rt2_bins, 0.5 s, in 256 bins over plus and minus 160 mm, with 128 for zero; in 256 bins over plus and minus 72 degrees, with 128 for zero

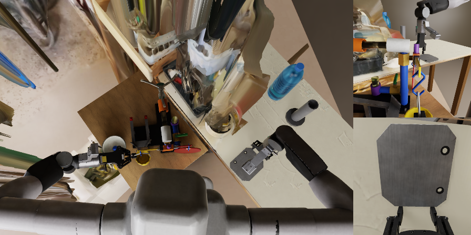R 275 -358 13, 0 0 -100, 73 69 0, 48. L 234 172 75, 16 -96 -24, -98 -18 7, 4. Camera 46 10 1223, 30 -1 -95, 3 -100 1

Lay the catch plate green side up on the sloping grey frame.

0 120 138 128 128 128 128 83 128 128 128 128 128 128 255
